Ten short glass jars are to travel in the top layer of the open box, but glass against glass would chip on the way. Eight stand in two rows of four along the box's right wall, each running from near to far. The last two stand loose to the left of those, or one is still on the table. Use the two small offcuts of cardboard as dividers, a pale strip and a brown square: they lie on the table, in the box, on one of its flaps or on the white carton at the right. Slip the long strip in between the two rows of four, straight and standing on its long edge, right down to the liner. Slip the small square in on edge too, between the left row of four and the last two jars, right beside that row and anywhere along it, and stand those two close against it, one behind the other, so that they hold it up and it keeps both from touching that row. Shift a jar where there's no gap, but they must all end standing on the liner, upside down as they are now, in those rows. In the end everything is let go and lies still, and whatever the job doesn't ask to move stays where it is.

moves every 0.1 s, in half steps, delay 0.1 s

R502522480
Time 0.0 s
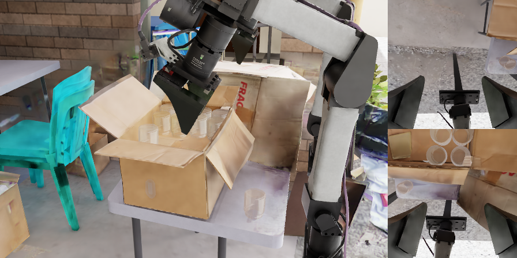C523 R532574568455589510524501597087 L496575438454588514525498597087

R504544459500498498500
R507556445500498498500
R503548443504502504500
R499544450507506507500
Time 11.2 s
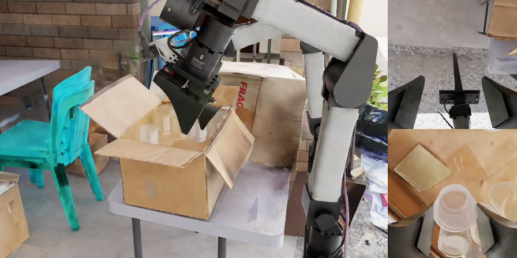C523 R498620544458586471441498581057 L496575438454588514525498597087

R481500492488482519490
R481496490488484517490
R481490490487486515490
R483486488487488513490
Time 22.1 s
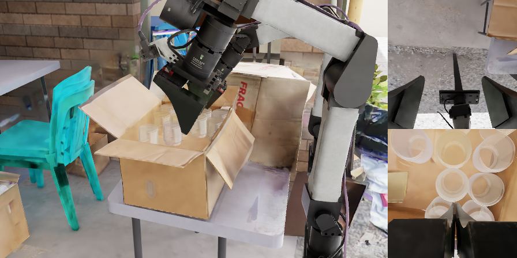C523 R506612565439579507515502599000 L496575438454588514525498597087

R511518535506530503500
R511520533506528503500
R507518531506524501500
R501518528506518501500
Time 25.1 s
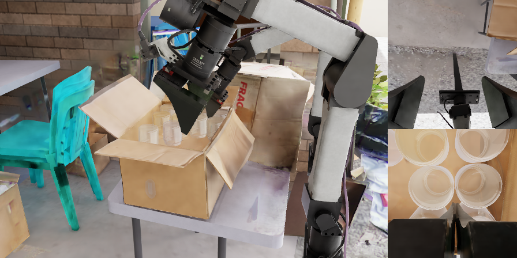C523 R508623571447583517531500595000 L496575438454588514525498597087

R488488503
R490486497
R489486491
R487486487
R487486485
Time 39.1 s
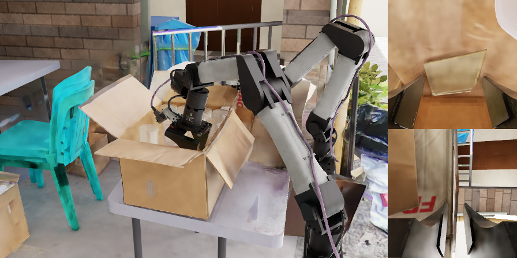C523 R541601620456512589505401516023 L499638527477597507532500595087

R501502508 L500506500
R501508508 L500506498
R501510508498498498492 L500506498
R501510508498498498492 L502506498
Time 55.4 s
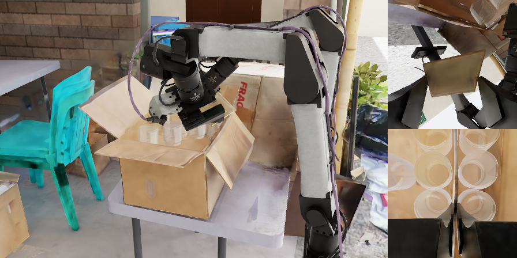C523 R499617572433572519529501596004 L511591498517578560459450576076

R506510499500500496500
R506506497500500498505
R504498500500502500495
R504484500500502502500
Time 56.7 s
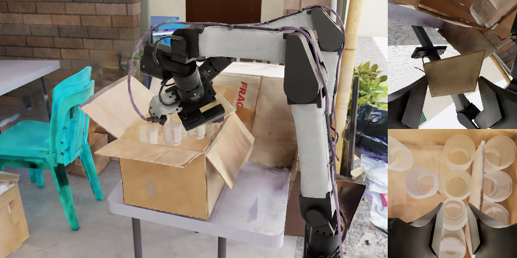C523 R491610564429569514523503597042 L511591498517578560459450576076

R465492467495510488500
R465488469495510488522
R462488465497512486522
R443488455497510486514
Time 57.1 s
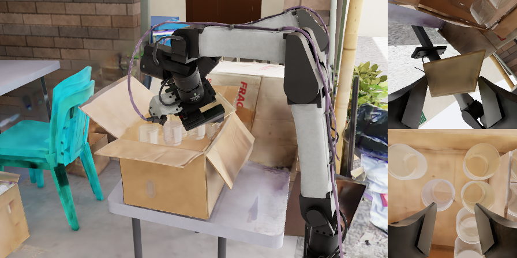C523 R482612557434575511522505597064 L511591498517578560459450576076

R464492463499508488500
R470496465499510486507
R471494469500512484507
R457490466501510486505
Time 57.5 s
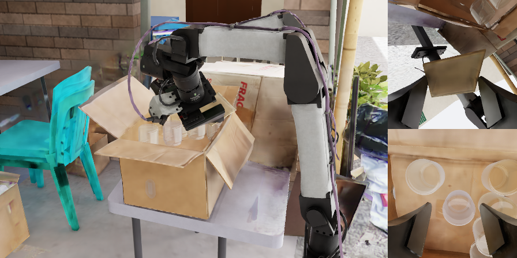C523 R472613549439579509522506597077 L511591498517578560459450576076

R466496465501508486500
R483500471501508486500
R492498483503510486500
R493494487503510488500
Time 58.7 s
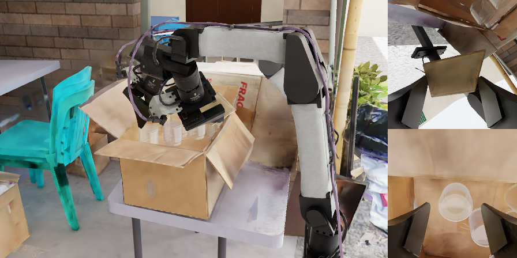C523 R459614538446584508523505597077 L511591498517578560459450576076

R512492503504508496500
R511490505504508496500
R509490505504508498500
R509490505504508498500
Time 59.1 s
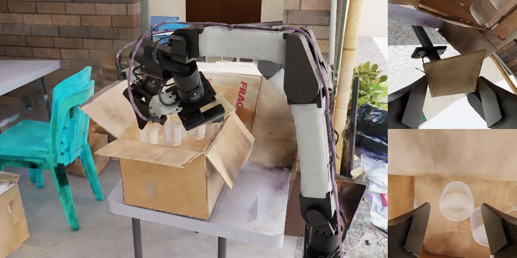C523 R460614538447584508523505597077 L511591498517578560459450576076

R506492503504506498500
R504494502
R502496500
R502504502
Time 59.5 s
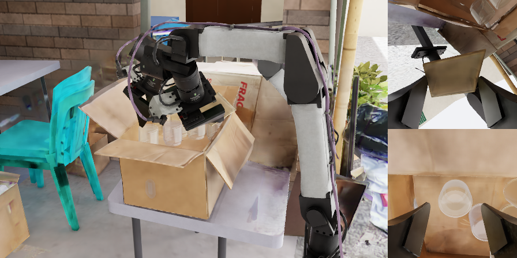C523 R461613538448584511526503596077 L511591498517578560459450576076

R502506502
R500504500
hold
hold
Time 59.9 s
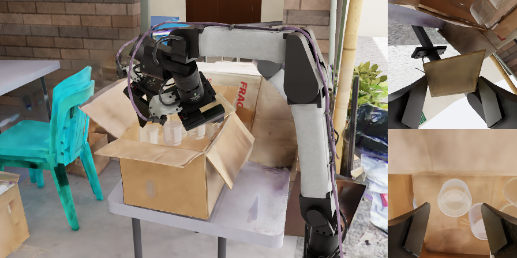C523 R461613538448585512526503596077 L511591498517578560459450576076

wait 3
R500514498500500498500
R500526496499500494500
R500540496501500492500
R500546496501500490500
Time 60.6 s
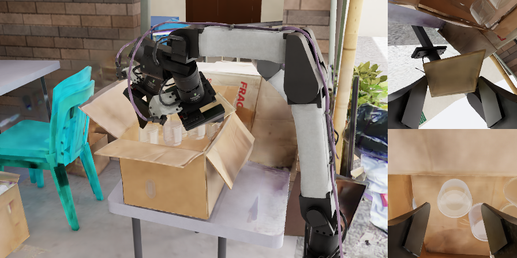C523 R461616538450586512527502596077 L511591498517578560459450576076

R500534496501500492500
R500526496
R500518498500500496500
R500514498
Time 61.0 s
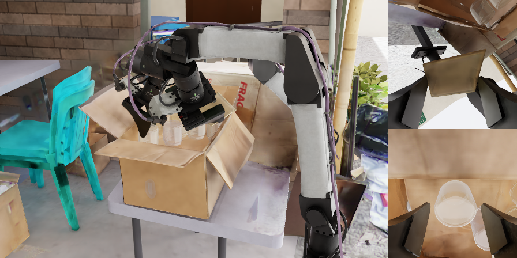C523 R461621538454588512526501596077 L511591498517578560459450576076

R500518498500500496500
R500516498
R500518498
R500516498500500496500
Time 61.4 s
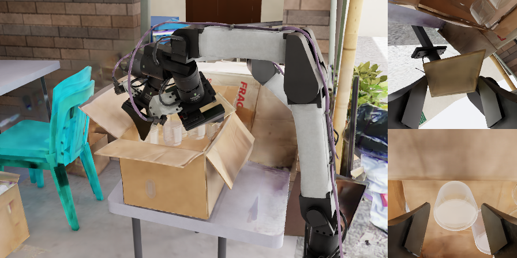C523 R461624538455589512526500596077 L511591498517578560459450576076

R500512498
R500510498
R502504500
R500498500
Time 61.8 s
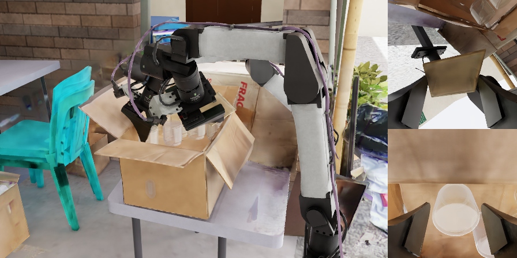C523 R461626538457589512526500596077 L511591498517578560459450576076

R500498498
hold
R502498498500500500468
R500498500500500500468
R502498500500500500480
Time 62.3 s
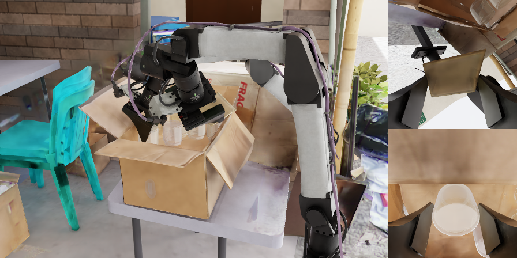C523 R461626538457589512526500596059 L511591498517578560459450576076

R502498498500500500488
R500498498500500500488
R500498498500500500488
hold
hold
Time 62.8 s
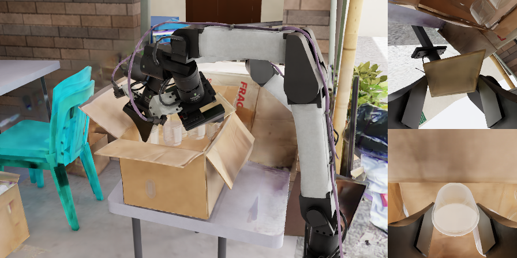C523 R461626538457590512526500596059 L511591498517578560459450576076

hold
hold
R498476502499500506490
R498456502499500510490
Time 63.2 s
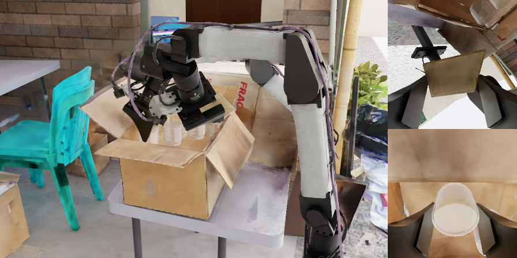C523 R461625538457590512526500596059 L511591498517578560459450576076

R500448498499502512490
R501442494499502514490
R524440474497516512490
R544440454497528510490
R546440455497528510490
R559438466497534510490
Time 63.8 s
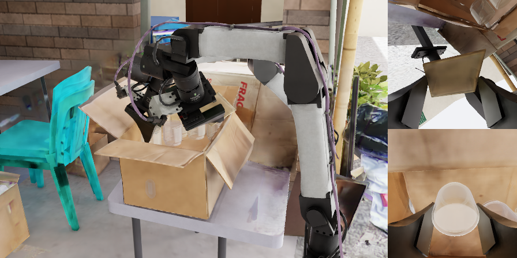C523 R465624531458590514534501594059 L511591498517578560459450576076

R575444485499542508490
R570452501499540506490
R572452519501542508490
R579454528501542510490
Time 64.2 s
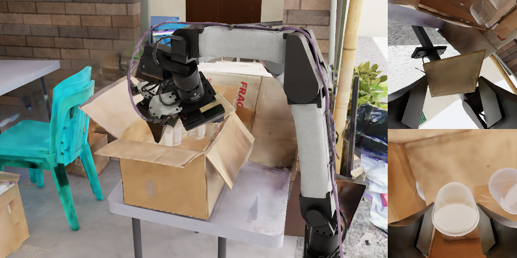C523 R474621528461590520547501588059 L511591498517578560459450576076

R575462529501536508490
R568464540501536510490
R557470545501536512490
R557482551503534510490
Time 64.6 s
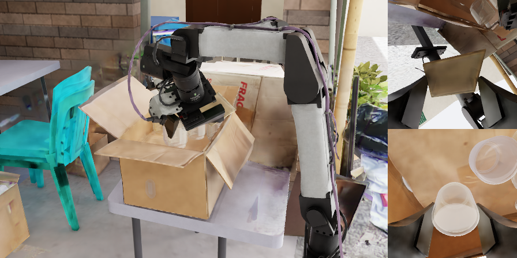C523 R487620531466590527563500578059 L511591498517578560459450576076

R536480543503526512490
R521480546501522514490
R513480547502520516490
R513484547503518514490
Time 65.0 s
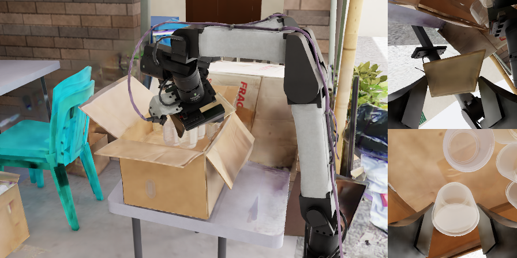C523 R492621536470590531570499571059 L511591498517578560459450576076

R510482543503516514490
R508480537503512514490
R507480533503512514490
R509478533503512514490
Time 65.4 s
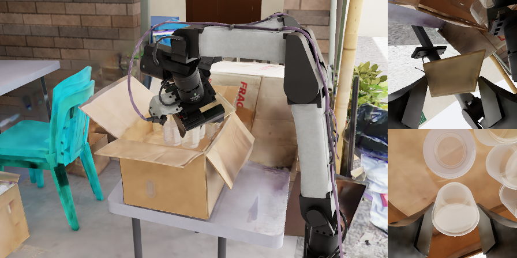C523 R493623539471590533574499568059 L511591498517578560459450576076

R509478533503512514490
R509478533503510514490
R507476529503508514490
R504474524503506514490
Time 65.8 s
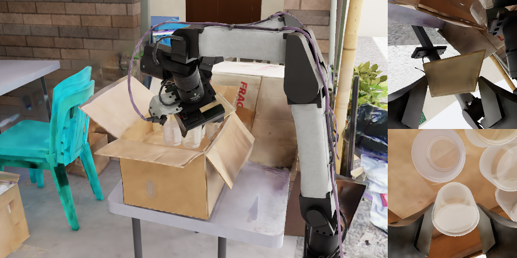C523 R494624541472590534576499565059 L511591498517578560459450576076

R502474520503506512490
R502474520503506512490
R502474520503506512490
R504474520503504512490
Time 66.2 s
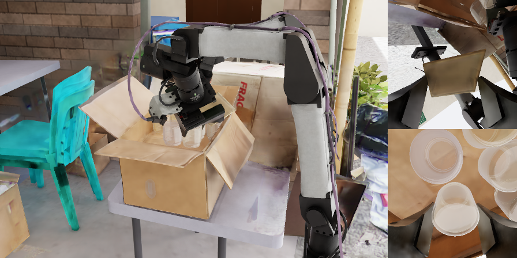C523 R494623542471589534576500564059 L511591498517578560459450576076

R502476516501504510490
R501484510501502508490
R496494504
R500504500
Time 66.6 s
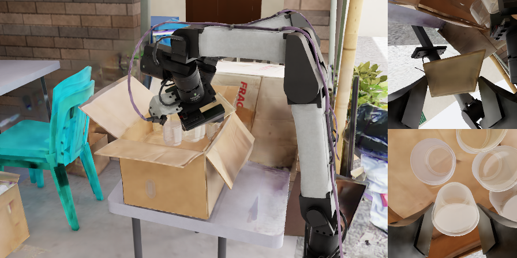C523 R495620544467587536578504563059 L511591498517578560459450576076

R500506500
R502506500
R502504500
hold
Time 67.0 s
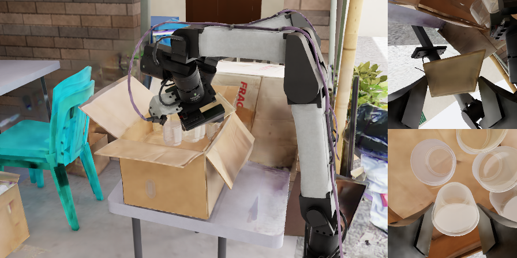C523 R495620544467587536578504563059 L511591498517578560459450576076

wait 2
R498508504500500496490
R497514508
R497520510501500494490
R495526511501498492490
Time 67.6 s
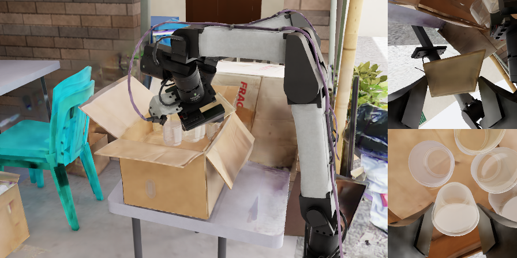C523 R495620545468587536579504562059 L511591498517578560459450576076

R495528507501496492490
R496532502501496490490
R496536500501496490490
R498540498501496488490
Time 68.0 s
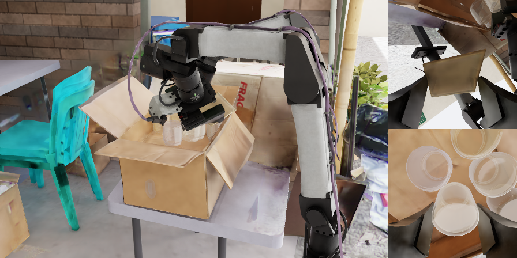C523 R494621546468588536579503562059 L511591498517578560459450576076

R498542498501498488490
R500536498499498488490
R500532498499498490490
R500526498499498492490
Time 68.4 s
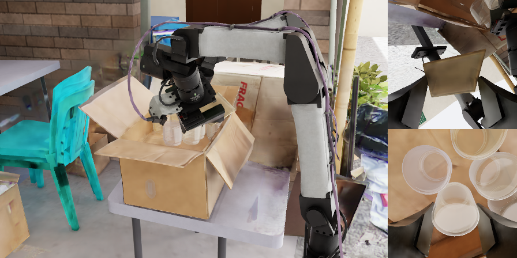C523 R494623546470588537579501562059 L511591498517578560459450576076

R500524498499498492490
R500524496499498492490
R500524498499498492490
R500520496499498494490
R500512498
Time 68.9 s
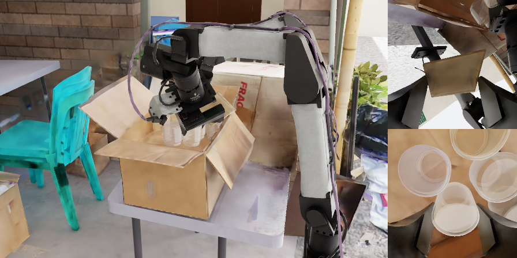C523 R495625547472589537579499562059 L511591498517578560459450576076

R498502496
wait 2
R498502496
R500504496500498498490
R500504496500498498509
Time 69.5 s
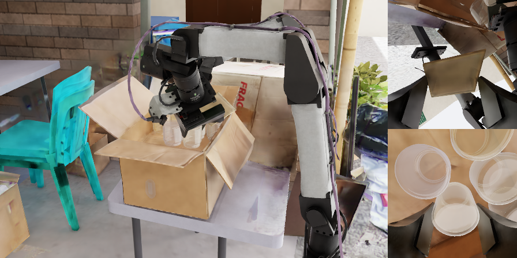C523 R495626547473589537578498562059 L511591498517578560459450576076

R500502496
hold
R498498496
R498498496
R498498496498500500514
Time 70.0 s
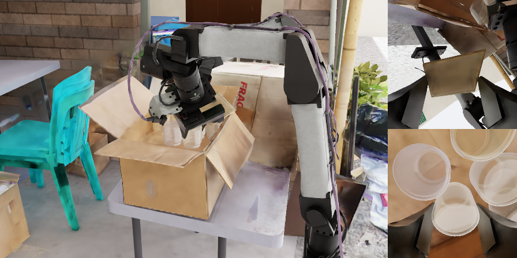C523 R495627547473589537578498563059 L511591498517578560459450576076

R498498496498500500509
R500498498498500500505
hold
hold
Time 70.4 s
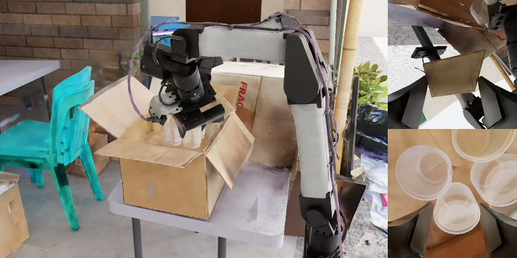C523 R494627547473589537578498563069 L511591498517578560459450576076

hold
hold
R502484500500500504500
R500466500499500508500
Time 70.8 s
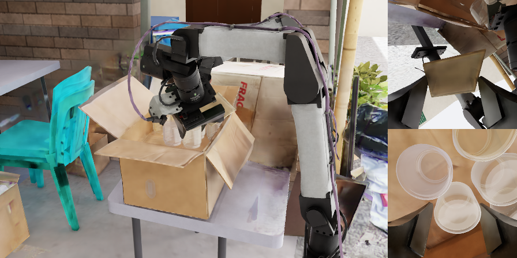C523 R494627546473589536578499563069 L511591498517578560459450576076

R500446500499500514500
R500426500500500520500
R504398500494496525495
R508378499490492525495
R510386499490490523500
R520392500485486515490
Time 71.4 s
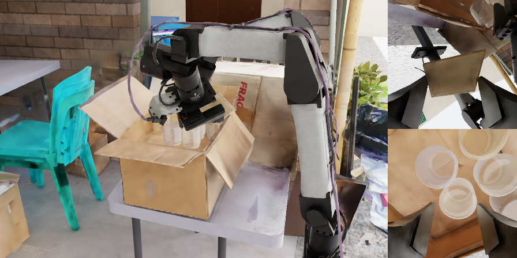C523 R493616545463587533576508564064 L511591498517578560459450576076

R532400499481478510490
R536406497478476506494
R540400494479472508490
R541394488477468510490
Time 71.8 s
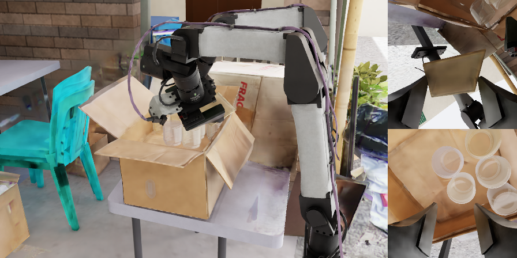C523 R494603546456587522570518569054 L511591498517578560459450576076

R541402486479468512494
R543400486479468514491
R545398484479464516491
R540404482481468516494
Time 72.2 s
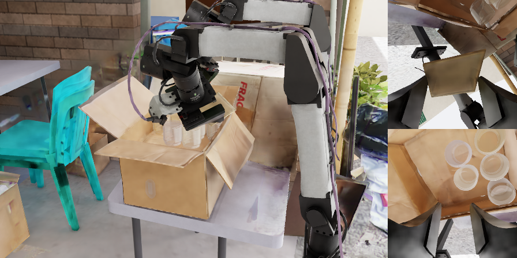C523 R497591545450586507559528575041 L511591498517578560459450576076

R540404482484468518500 L493490529502490496500
R542404480484466520500 L485480558503480492500
R542406482486466519500 L479474574507474489500
R542402482486466523500 L475474591509472487500
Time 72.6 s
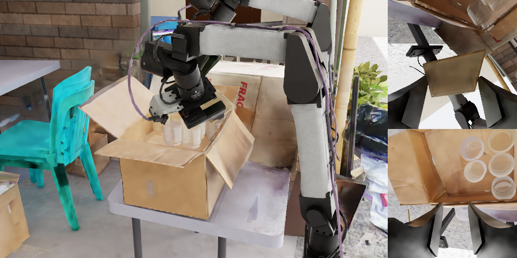C523 R500577545443582491544539581038 L510588502515577562452451573076

R544402480486466525500 L467478598511468485500
R542410478488468525500 L463478596513468485500
R536434480492476517500 L463474598514468483500
R530458481493482511500 L463472598516470482500
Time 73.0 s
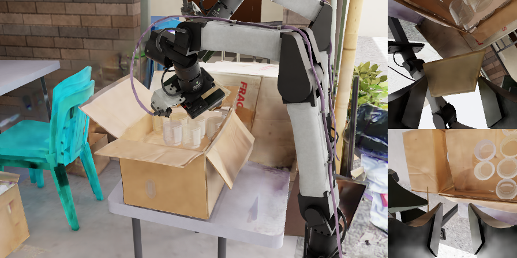C523 R502566544437575481531547583038 L508585513513575565439454565076

R527474483495488507500 L467472594517472484500
R521484490496494504500 L473478573515480489500
R518482494497496506500 L476478565515484490500
R516482494497496506500 L478478560515488492500
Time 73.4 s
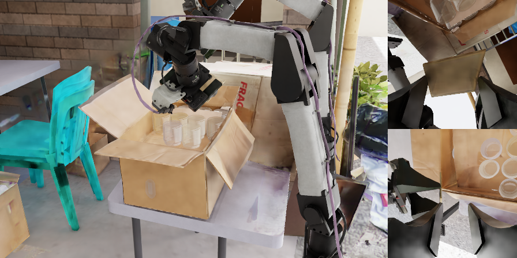C523 R504564542437574477526548584038 L504583523510572569428458554076

R516484494499498506500 L482480560515490492500
R514488495 L485482556513492493500
R510494497 L489484549514494495500
R500504500 L489482547514496497500
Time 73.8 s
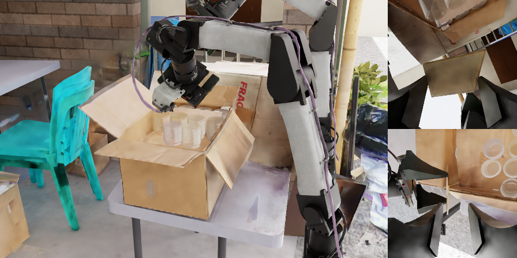C523 R506561542434571475523550584038 L502581528508569572421460547076

R496510500 L490484545514498497500
R494510503 L492484545514498499500
R494506503 L492486543512498499500
R494504503 L494486539512500499500
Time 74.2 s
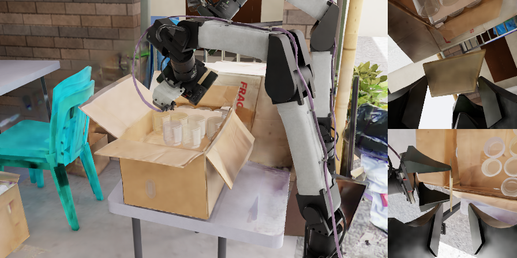C523 R507561541435572475523550583038 L501580531508568573419462544076

R494504503 L495488535510502501500
R494504503 L495492529510502503500
R494504503 L497492526510504503500
R494504503 L499492526508504503500
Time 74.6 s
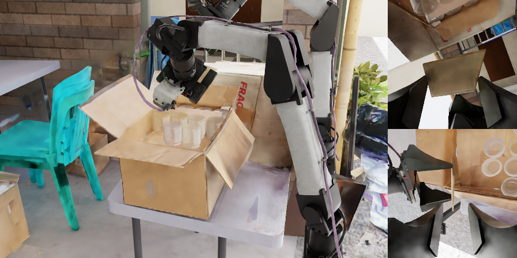C523 R507561541435572475523550583038 L500579532507567574418462542076

R494502503 L500494524508504503500
R494502503 L500494522508504503500
R494502503 L499494514506504503500
R496502502 L497498506
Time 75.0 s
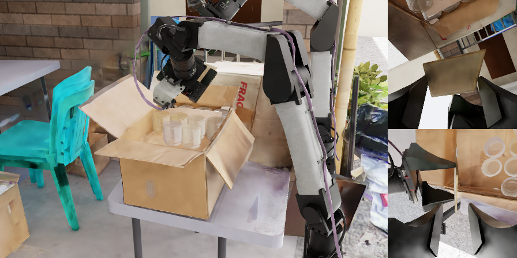C523 R507562541435572475523550583038 L501579535508565576419460542076

hold
hold
hold
hold
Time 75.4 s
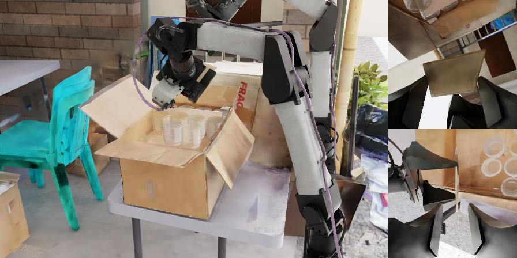C523 R506562542436572475523550583038 L500579536508564577419460542076

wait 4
R488508499500500498500
R480520498499500494500
R473528495497500494500
R473530493
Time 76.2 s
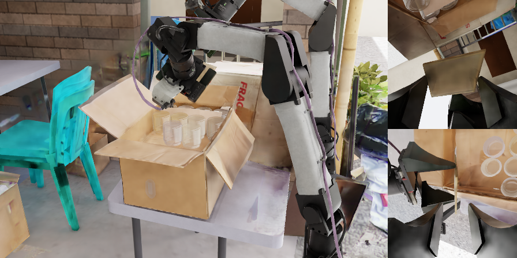C523 R504565542437574475525550583038 L500578536508564577419459542076

R481520492
R487518487
R489512485
R490514485
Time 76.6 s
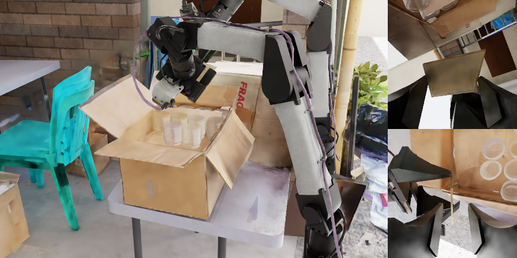C523 R502568542438574474525550583038 L500578536508564577419459542076

R492508485
R494506484502502502488
R496502484502502502488
R499496488502502504493
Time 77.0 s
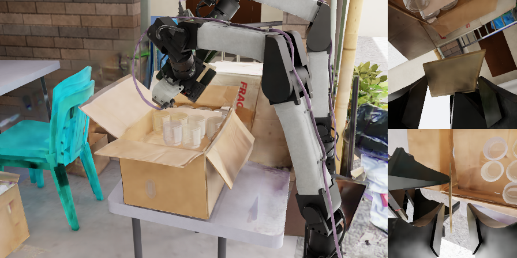C523 R500572540439575473525550583030 L500578536508564577419459543076

R501494492
R503492494
R505490493
R507490491
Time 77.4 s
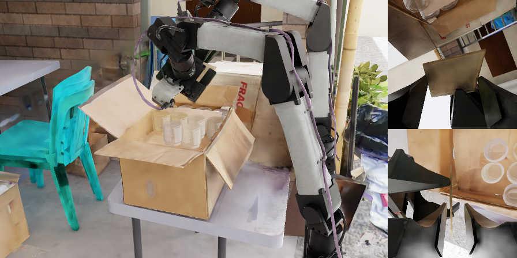C523 R499572540439575474525550583026 L500578536508564577419459543076

R507490491
R507490493
R508488495
R506490499
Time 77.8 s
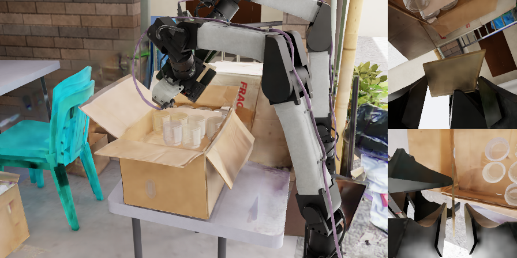C523 R500572539439575474525550583026 L500578536508564577419459543076

R504496500
hold
R498504500
hold
